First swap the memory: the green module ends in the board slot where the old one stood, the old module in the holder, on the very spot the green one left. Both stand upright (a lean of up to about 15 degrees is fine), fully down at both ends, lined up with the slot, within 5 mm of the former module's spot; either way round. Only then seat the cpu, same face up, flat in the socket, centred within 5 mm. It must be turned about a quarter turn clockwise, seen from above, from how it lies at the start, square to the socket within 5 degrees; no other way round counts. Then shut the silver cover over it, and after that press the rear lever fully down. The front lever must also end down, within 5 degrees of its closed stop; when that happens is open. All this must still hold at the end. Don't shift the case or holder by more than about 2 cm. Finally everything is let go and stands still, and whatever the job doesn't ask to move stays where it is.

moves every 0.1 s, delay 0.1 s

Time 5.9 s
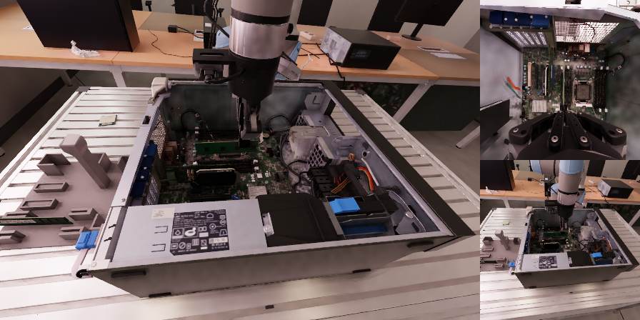C547 R502567326500600500487500599002

R500497499
R500498499
hold
hold
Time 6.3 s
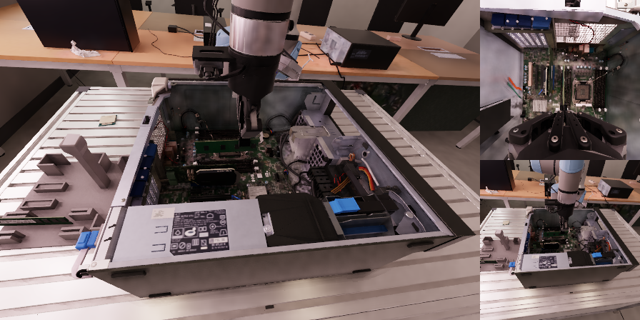C547 R502566325500600500487500599002

hold
R497492498
R495484497
R489462494
R483443491
R476425487
R470413485
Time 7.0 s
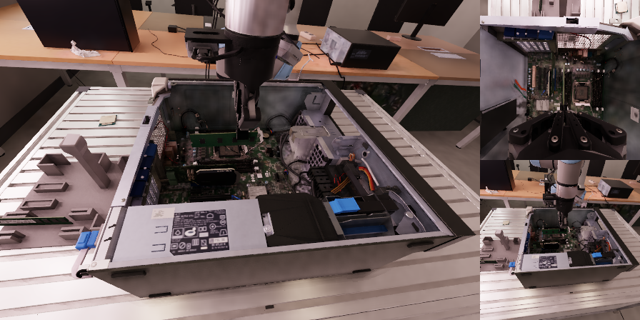C547 R500559324500600500487500599002

R459412480500501500498
R450415475
R436429469
R426444463
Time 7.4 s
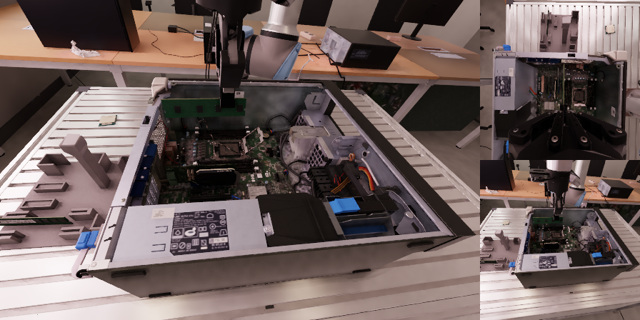C547 R489536318500600500487500599002

R416465459
R410483455
R406500453500501500498
R404511452
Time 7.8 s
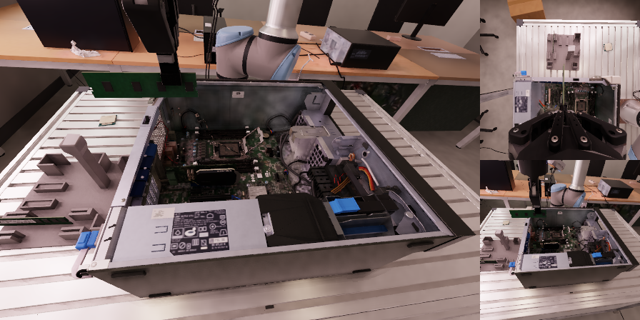C547 R469528308500600500488500599002

R405523452
R406532453
R410544456
R414554458500501500498
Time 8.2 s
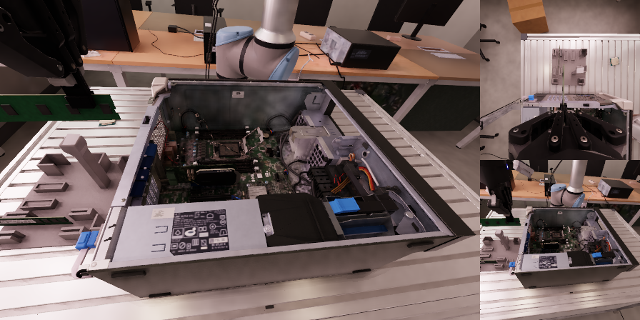C547 R447533296500600500488500599002

R422567462
R430577465
R441585471
R450590475
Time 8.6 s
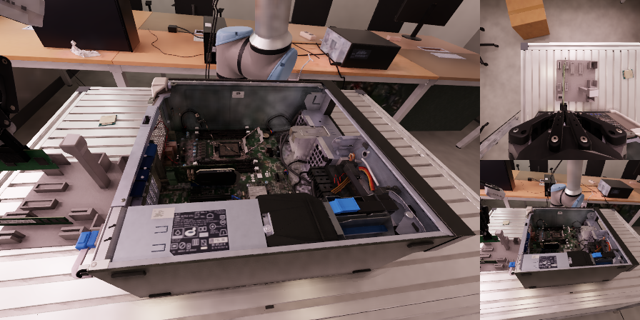C547 R429549287500600500489500599002

R461584481
R470576486500501500498
R478561491
R484548494
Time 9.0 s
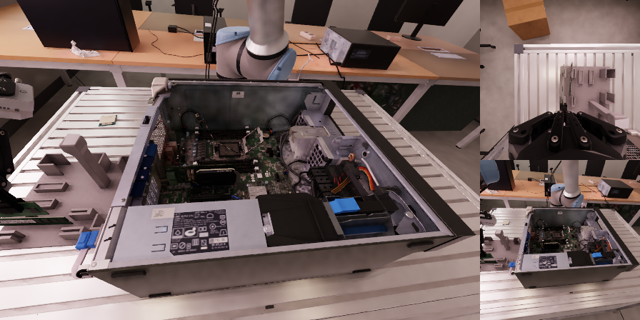C547 R420568282500600499489501599002

R489534496
R493525498
R495516499
R497510500
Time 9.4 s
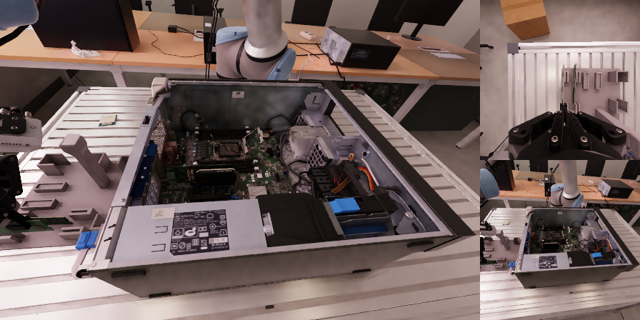C547 R417575281500600499490501599002

R498507501
R499504501
R500504501
R500503501
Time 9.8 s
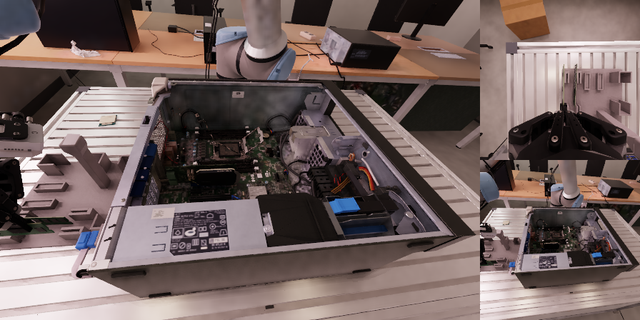C547 R417577281500600499490501599002

R500503501
R500503501
R500503501
R500502501
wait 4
R498508499502500500498
R497515498504500500498
R497524498504500500498
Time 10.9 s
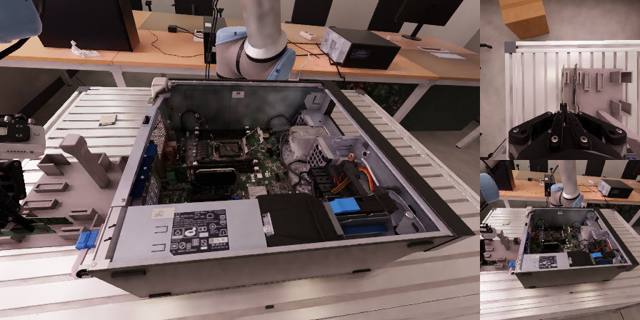C547 R417578281500600500490500599002

R498529497504500501498
R499528498
R499525499
R500520501
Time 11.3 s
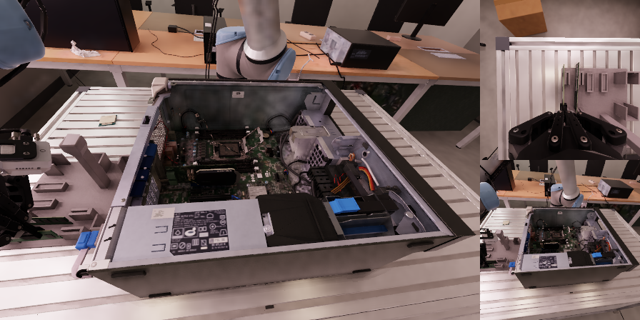C547 R416585281500600503490497599002

R501517502
R501512501
R501507501
R500504500
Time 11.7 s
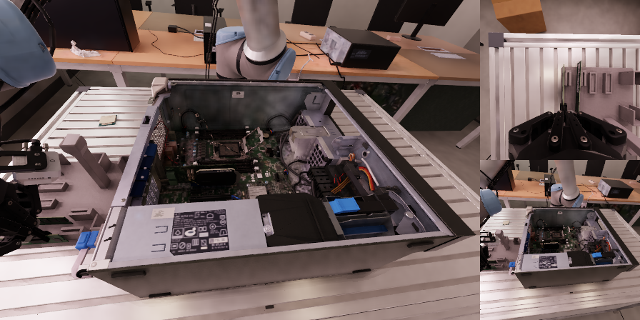C547 R416588281500600504490496599002

hold
hold
R501501500500500500514
R501500500500500500512
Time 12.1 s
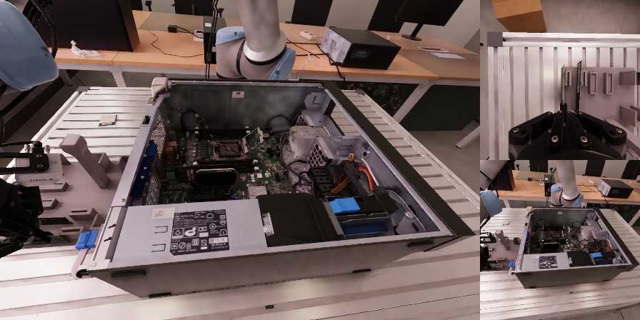C547 R416589281499600504490496599002

R501500500500500500512
R501500500500500500512
R500492500
R500484500499501500500
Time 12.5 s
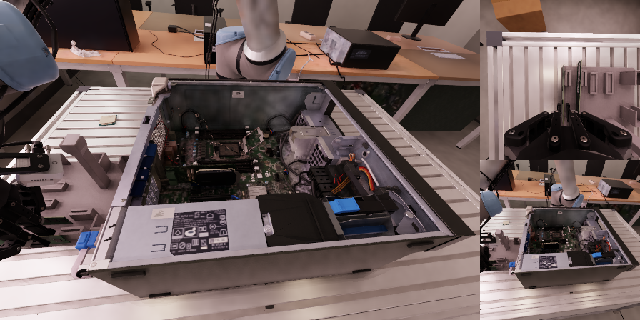C547 R416589281499600504490496599014

R499476502498501500500
R497469504497502500500
R492473513497502500500
R488480522497503500500
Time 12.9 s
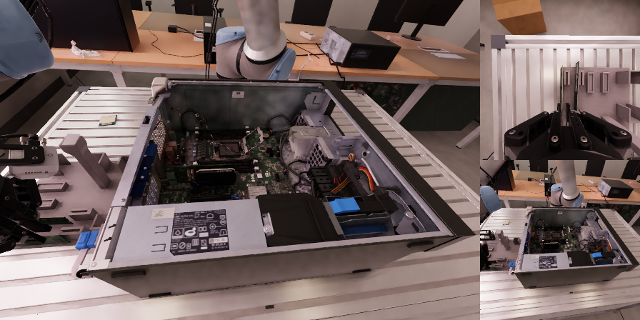C547 R416584282500600502491498600014

R487488526498502500500
R487493526498502500500
R490498520
R493501514
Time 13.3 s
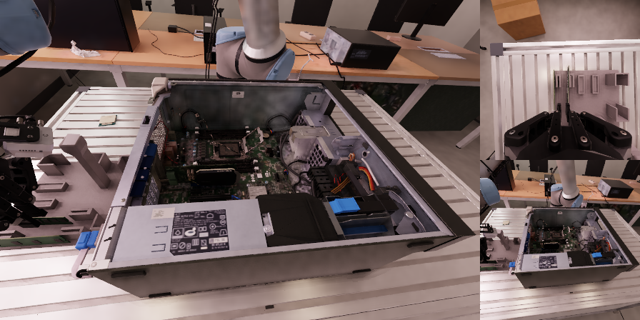C547 R413581288500600501493499600014

R495502509
R497501505
R498500502
hold
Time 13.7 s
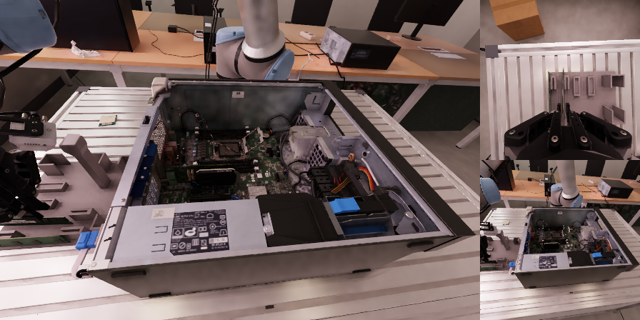C547 R412582290500600500493500600014

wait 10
R500505500
R500511500
R501516500
R501520500
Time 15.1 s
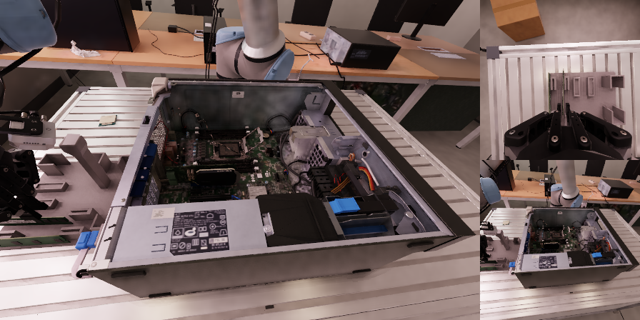C547 R412583290500600500493500600014

R501521500
R501521500
R501519500
R501516501
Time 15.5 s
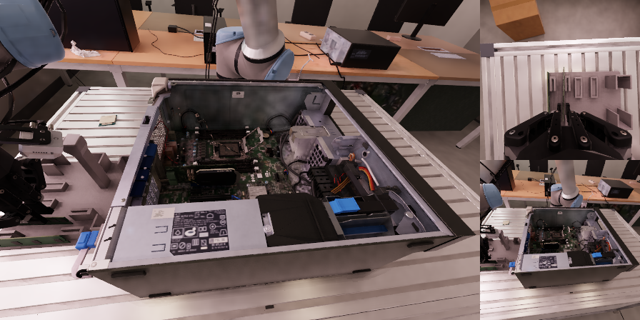C547 R412587290500600500493500600014

R501512501
R501509501
R501507500
R501505500
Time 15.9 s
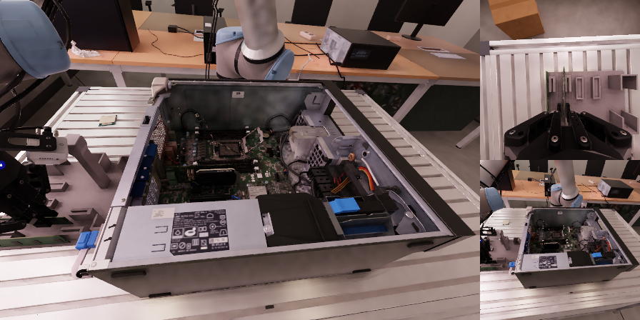C547 R412589290500600500493500600014

R501504500500500499486
R501503500500500499486
R501502501500500499486
R501502501
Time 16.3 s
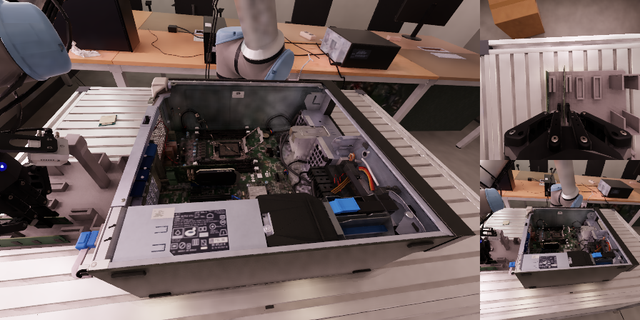C547 R412590290500600500493500600004

R501502501
R501502501
R501502501
R501502501
R501502501
R501502501
R501502501
R501502501
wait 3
R501497501
R501492501
R501479501
R500466500
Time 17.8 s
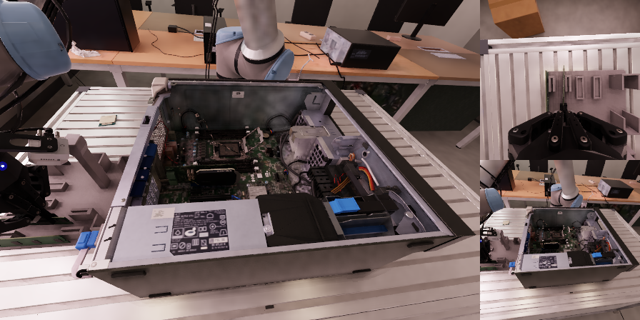C547 R412590290501600500493500600003

R498460498
R498460498
R498467498
R499474499
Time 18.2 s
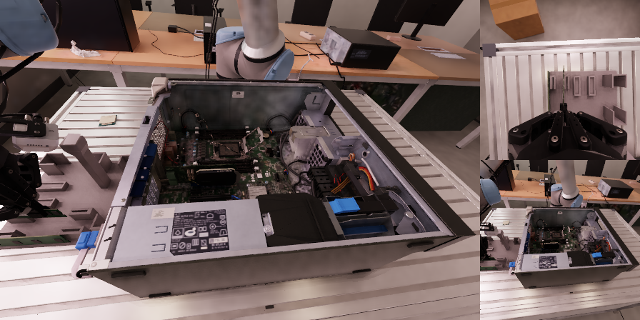C547 R412581290501600500493500600003

R499482499
R499488499
R498492498
R498494498
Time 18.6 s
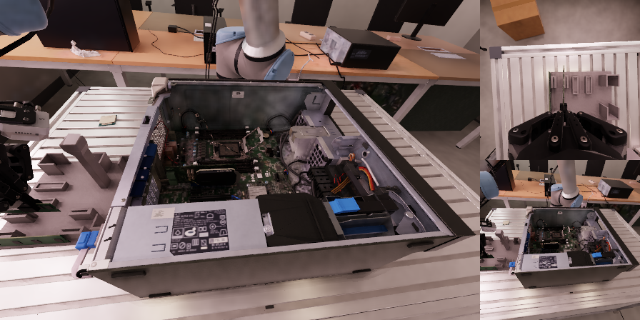C547 R412578290501600500493500600003

R498496498
R499497499
R499498499
R499498499
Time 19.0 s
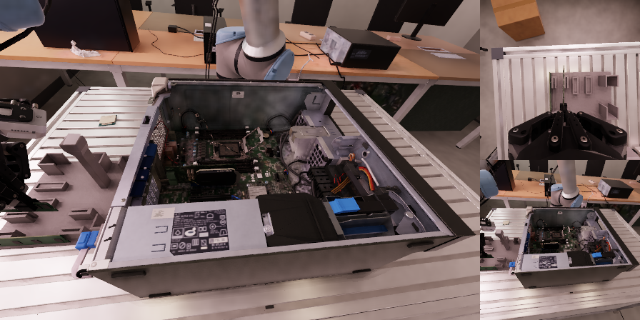C547 R412577290501600500493500600003

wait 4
R503491501
R505483502
R513461505
R520442508
R531425512
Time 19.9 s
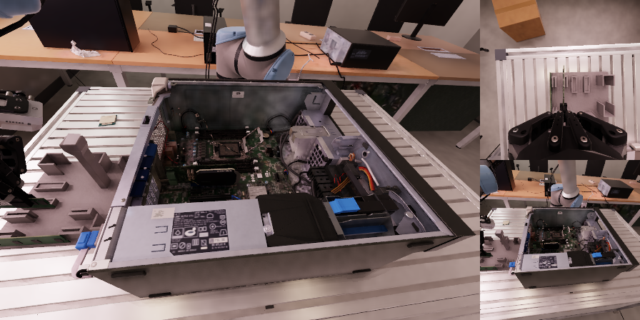C547 R413571291501600500493500600003

R540414515500499500498
R553414520
R562416524
R574427529500498500498
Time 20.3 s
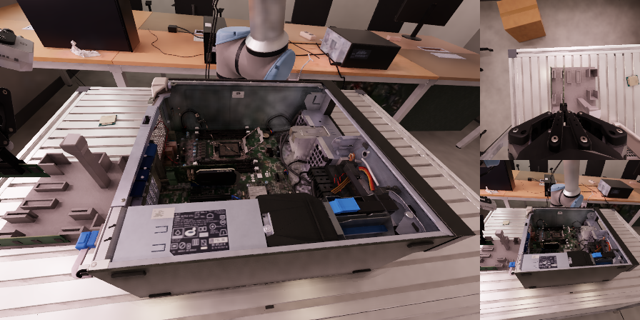C547 R422553294501600500493500600003

R583436532
R591452536
R597463539
R600475540500499500498
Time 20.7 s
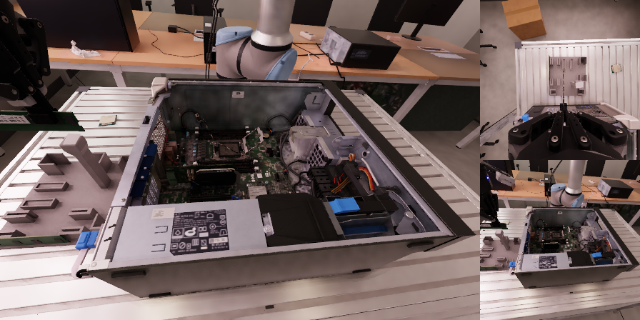C547 R443535302500600499492501600003

R602483541
R603497541500498500498
R602509541
R596530539
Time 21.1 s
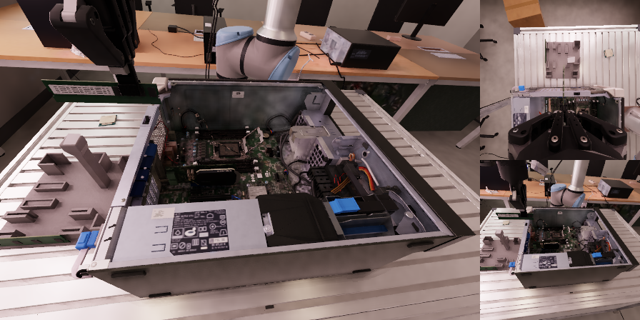C547 R468532311500600499490501600003

R589547537
R576566531501499500498
R565581527
R551591522501498500498
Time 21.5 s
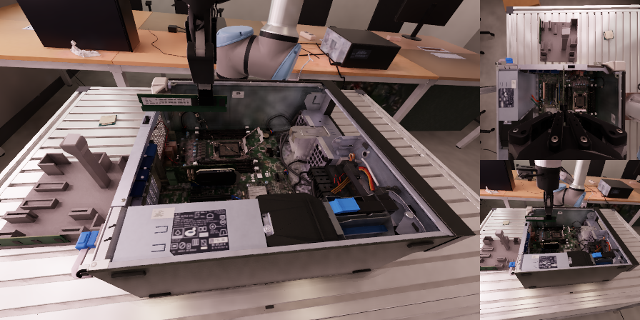C547 R488543319500600500490500599003

R542598518
R532591515
R526582512
R519564510
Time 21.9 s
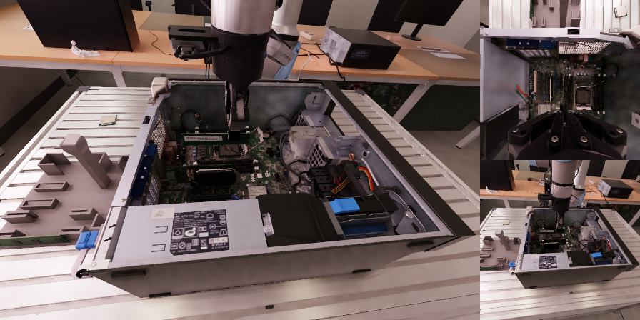C547 R497563323500600500488500599003

R515550508
R510535506
R507525504
R505516503
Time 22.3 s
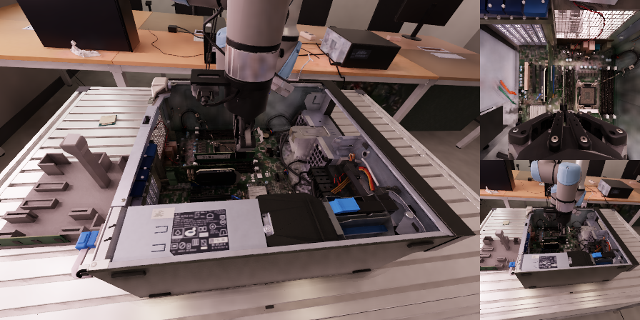C547 R501576325500600500488500599003

R503510502
R502506502
R501503501
R501502501
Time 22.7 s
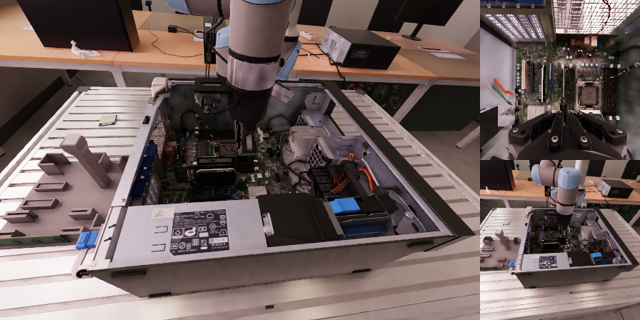C547 R502578325500600500488500599003

R501502501
R501502501
R501502501
R501502501
R501502501
R501502501
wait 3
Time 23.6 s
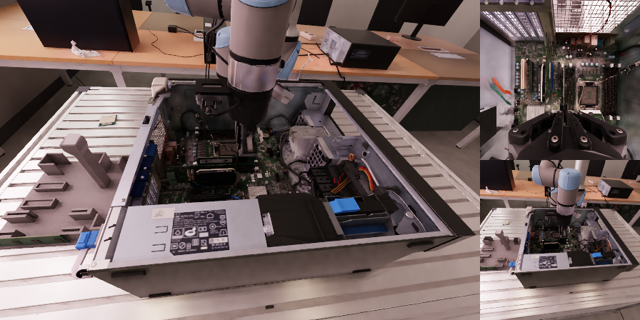C547 R502579325500600500488500599003

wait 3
R499501500499500499498
R499504500499500497498
R499506500
R499507499
R499508500
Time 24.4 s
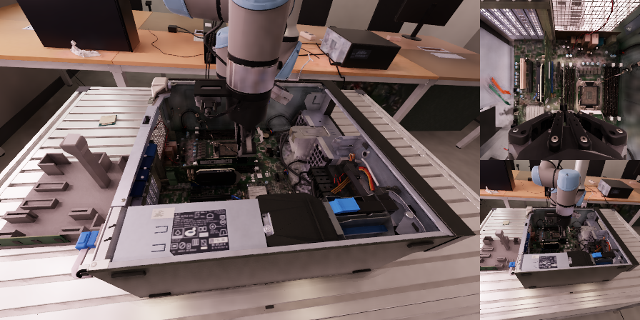C547 R502580325502600500488501599003

R499509500
R499509500
R500509500
R500509500
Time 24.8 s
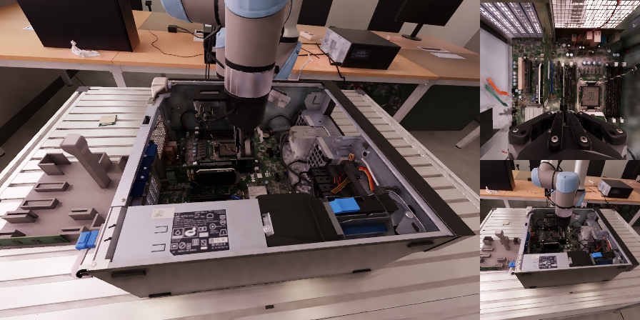C547 R502582325503600499488501599003

R500510500
R500510500
R500510501
R500508501
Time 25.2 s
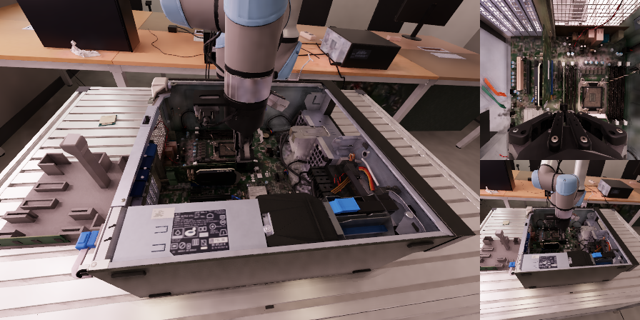C547 R502584325503600499488501599003

R500505501
R500503501
R500502501
R500502501
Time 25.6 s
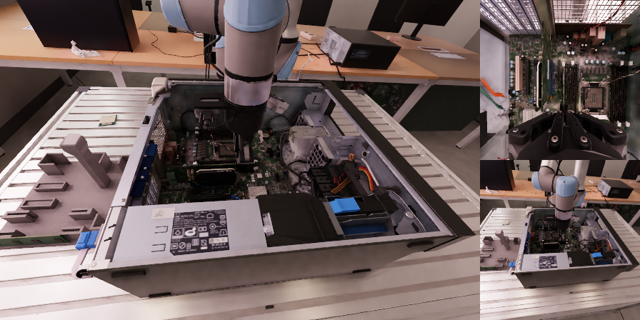C547 R502585325503600499488501599003

R500502501
R500502501
R500502501
R500502501
R500502501
R500502501
R500502501
R500502501
R500502501501500500514
R500501501501500500510
R500501501501500500510
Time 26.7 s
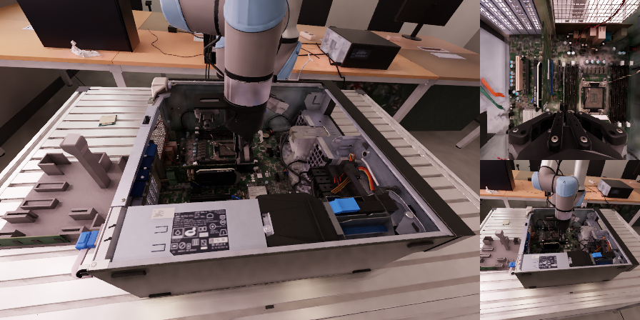C547 R502585325503600499488501599003

R500501502501500500510
R500491500
R500483500
R496471503500500501488
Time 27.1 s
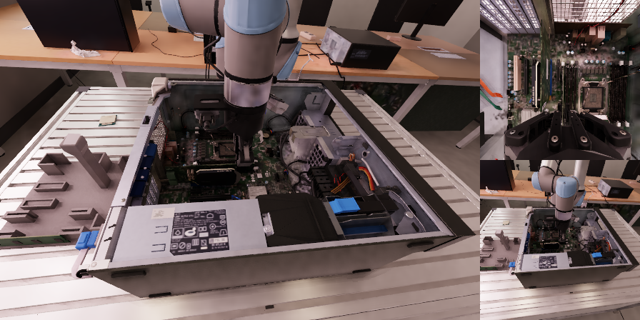C547 R502585325503600500488500599013

R492463507500500502488
R484466516500500502488
R476472524
R474481527
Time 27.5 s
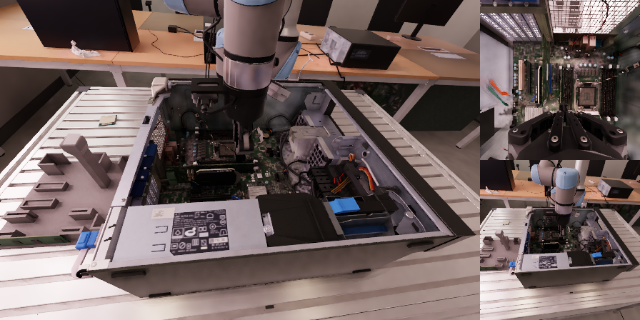C547 R499577328502600500488500599001

R475488527500500502500
R480495522
R485499516
R490500510
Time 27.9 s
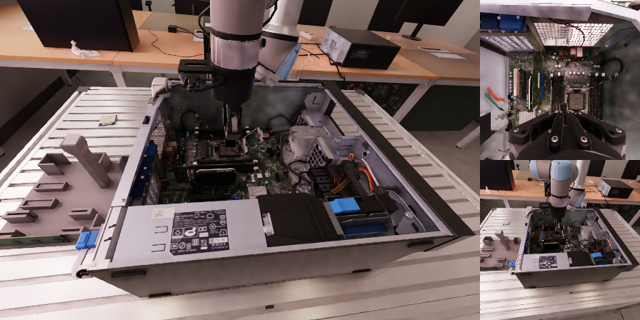C547 R494574334500600500488500599001

R494501506
R497500503
R498500502
hold
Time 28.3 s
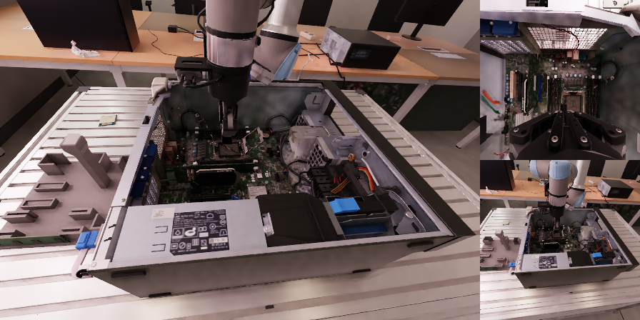C547 R493575335500600500488500599001

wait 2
R500506500
R500513500
R500520499
R500526499
R500530500
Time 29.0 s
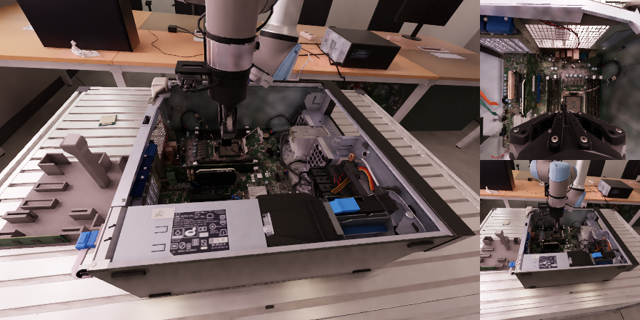C547 R492578335500600500488500599001

R500532500
R500528500
R500524500500499499500
R500519500
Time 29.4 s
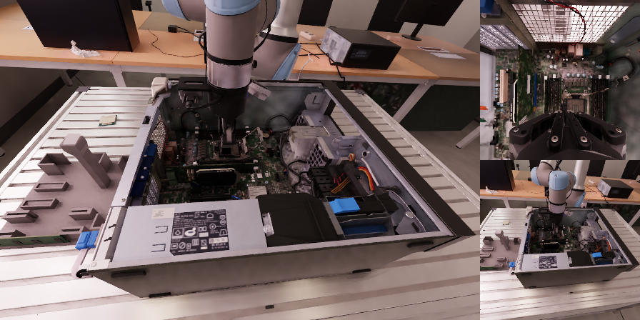C547 R492585335500600500488500599001

R500515500
R500511500
R500507500
R500504500
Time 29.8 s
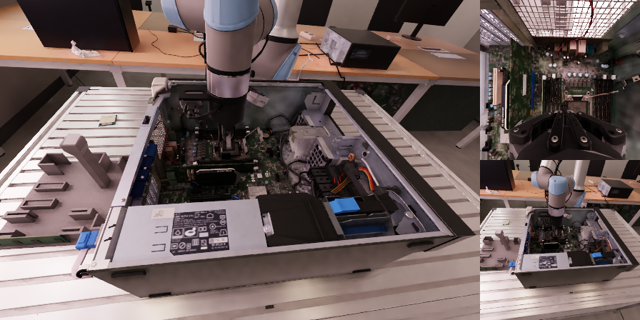C547 R492588335500600500487500599001

R500502499
hold
hold
hold
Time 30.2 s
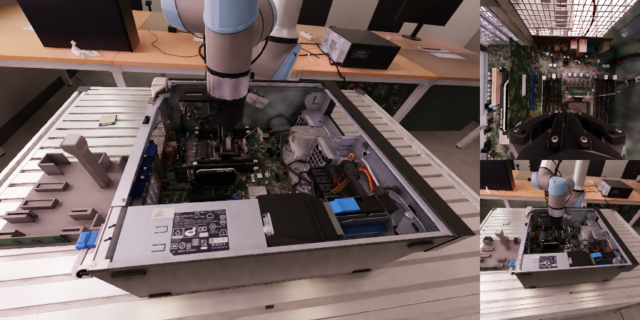C547 R492588335500600500487500599000

R497494497500500500514
R493487495500501500513
R483467488500501500513
R473449481500501501513
